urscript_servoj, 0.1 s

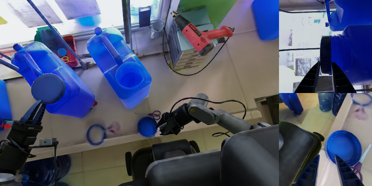R joints -15 -23 43 -92 120 -68 10, 155 37 72, -27 61 -75, 91 41 0, 36. L joints 105 123 23 -77 -103 98 -23, 334 487 418, 86 -51 -5, -4 3 -100, 26. Camera 165 149 1022, 23 -4 -97, -19 -98 0
servoj([-0.2629, -0.3932, 0.7562, -1.6084, 2.0988, -1.1944, 0.1697]) # right
rq_move(166) # right
servoj([1.8350, 2.1513, 0.4006, -1.3410, -1.7891, 1.7180, -0.3933]) # left
rq_move(190) # left

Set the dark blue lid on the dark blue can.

rq_move(169) # right
servoj([1.8809, 2.1784, 0.4086, -1.3208, -1.7648, 1.7475, -0.3904]) # left
rq_move(195) # left
